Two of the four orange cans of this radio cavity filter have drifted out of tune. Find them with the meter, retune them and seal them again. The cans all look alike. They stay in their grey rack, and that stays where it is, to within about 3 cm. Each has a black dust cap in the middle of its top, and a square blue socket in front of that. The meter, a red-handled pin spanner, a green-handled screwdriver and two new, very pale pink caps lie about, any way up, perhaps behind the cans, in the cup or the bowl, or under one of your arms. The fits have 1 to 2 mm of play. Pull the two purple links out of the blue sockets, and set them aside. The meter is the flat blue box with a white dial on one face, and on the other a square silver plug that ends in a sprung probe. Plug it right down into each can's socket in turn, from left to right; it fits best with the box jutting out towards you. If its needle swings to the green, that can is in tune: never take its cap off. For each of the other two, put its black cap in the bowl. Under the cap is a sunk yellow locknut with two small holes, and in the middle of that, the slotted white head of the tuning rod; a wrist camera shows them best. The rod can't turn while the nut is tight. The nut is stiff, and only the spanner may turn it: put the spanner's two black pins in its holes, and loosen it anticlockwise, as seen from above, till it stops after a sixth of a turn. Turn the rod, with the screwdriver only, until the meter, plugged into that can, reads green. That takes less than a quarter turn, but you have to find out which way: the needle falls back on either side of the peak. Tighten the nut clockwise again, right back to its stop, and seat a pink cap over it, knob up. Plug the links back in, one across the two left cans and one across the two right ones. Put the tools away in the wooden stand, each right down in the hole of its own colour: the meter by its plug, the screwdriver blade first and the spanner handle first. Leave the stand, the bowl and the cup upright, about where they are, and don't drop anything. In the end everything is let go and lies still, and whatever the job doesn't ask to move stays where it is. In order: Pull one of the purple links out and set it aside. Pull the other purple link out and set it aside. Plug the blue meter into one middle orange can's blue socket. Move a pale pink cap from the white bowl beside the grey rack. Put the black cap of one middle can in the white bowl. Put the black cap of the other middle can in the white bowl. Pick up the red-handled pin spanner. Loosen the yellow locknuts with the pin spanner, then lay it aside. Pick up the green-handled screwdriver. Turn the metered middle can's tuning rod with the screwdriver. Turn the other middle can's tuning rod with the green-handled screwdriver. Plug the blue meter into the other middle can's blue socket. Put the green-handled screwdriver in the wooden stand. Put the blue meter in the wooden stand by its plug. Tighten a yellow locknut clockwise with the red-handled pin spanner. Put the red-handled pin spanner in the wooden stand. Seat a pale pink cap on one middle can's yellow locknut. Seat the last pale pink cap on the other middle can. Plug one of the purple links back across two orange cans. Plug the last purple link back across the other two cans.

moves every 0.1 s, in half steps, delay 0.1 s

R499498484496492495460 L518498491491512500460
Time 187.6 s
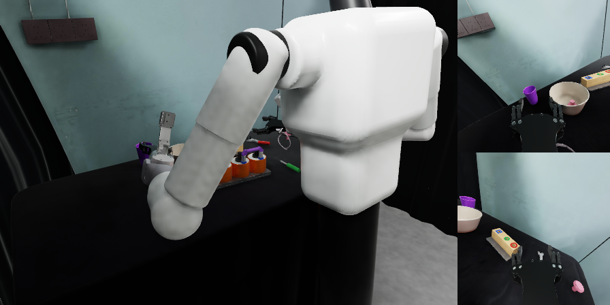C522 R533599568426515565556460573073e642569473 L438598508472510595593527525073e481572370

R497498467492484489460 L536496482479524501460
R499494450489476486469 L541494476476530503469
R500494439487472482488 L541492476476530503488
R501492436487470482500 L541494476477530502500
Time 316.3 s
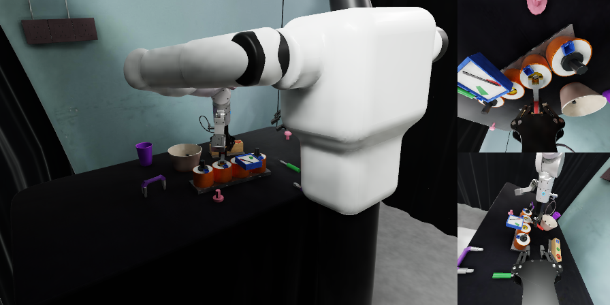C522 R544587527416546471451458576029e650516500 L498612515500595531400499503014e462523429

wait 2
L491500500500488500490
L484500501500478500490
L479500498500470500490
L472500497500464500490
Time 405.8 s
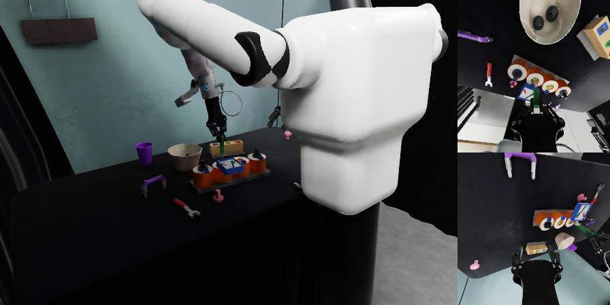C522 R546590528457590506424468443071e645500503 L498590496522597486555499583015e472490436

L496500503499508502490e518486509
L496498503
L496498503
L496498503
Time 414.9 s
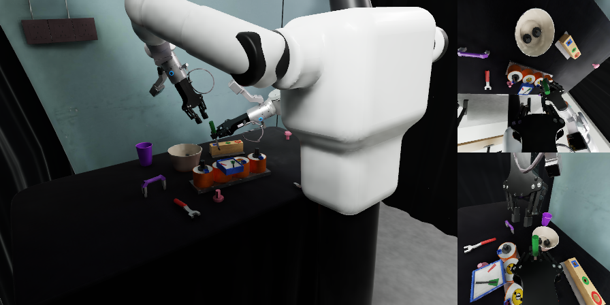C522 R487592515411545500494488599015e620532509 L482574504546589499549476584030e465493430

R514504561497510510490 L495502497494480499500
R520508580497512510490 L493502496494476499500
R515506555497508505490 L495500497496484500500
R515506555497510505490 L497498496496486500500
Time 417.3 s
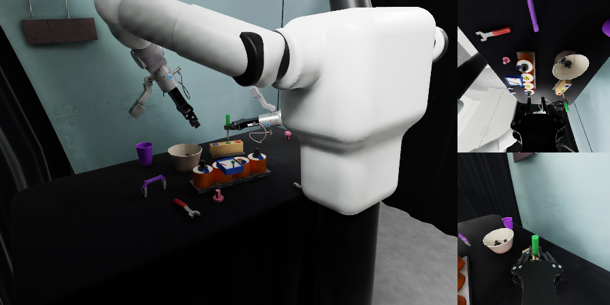C522 R498599563405523521521499598015e615545504 L476578500546587517450510586030e455492416

L496502495488466492500
L496504495488466492500
L494504495488464492500
L494504495489466490500
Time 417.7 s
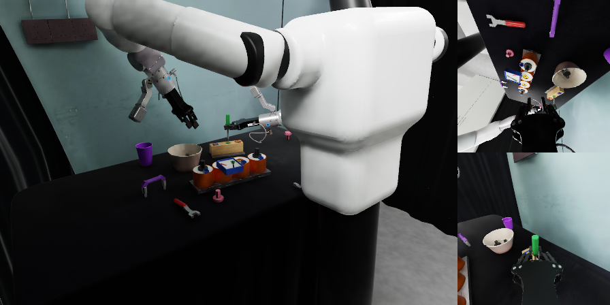C522 R498599563405523521522499598015e615545504 L474578499545586522428521566030e453494411

L495504493489466490500
L495506493488464489500
L496504494488466489500
L494504495489466490500
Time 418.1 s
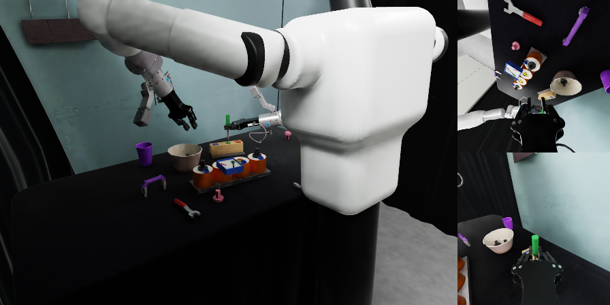C522 R498599563405523521522500598015e615545504 L473579498546585526416532543030e451496407

L494504495489466490500
L495504493488466489500
L496504494488466487500
L495504493488466487500
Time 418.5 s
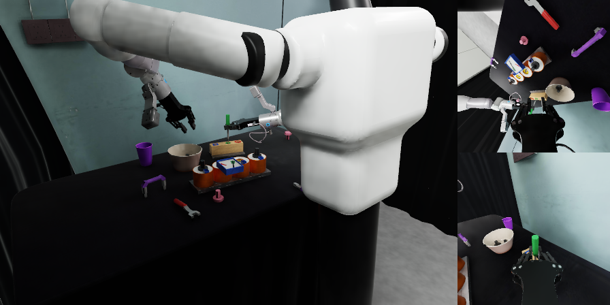C522 R498599563405523521522500598015e615545504 L471580498545584531411540521030e449498404

L495506493488468487500
L497504496493482492500
hold
hold
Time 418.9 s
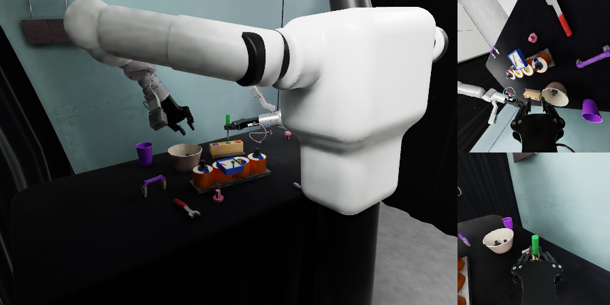C522 R498599563405523521522500598015e615545504 L471581497545583533412547502030e448500401

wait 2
L496500498496486495500
L493502496489470490500
L493506492488468487500
L494506490488468487500
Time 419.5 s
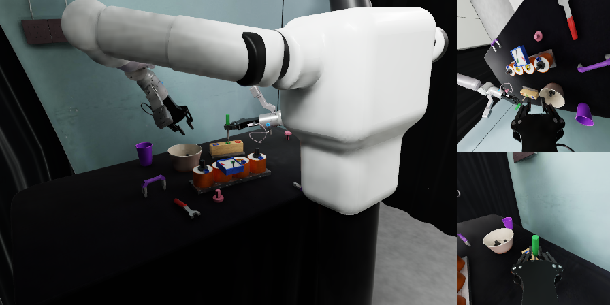C522 R498599563405523521522500598015e615545504 L470581497544582536415551487030e447501399

L492506494488468487500e501484489
L492504494489468486500e500484491
L490506493488468487500
L492504494489468486500
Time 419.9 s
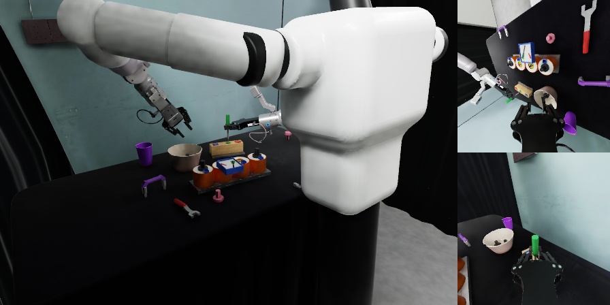C522 R498599563405523521522500598015e615545504 L468582496544580540428558463030e447499397

L491504495489468486500
L491506495489468486500
L492504494489468486500e494516477
L492504494488468483500e493520474
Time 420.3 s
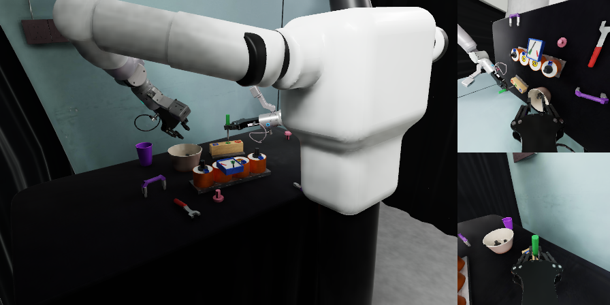C522 R498599563405523521522500598015e615545504 L467583495543579544446561442030e447498394

L496504495490468479500
L496506495489470481500
L495508493488470483500
L493508492488468483500
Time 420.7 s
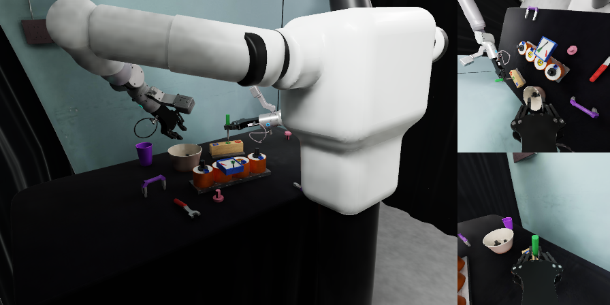C522 R498599563405523521522500598015e615545504 L465583495543576548471562428030e446501390

L493506492488468483500e495518475
L494504495491470482500e497520476
L497504496492470480500
L494506495490470479500
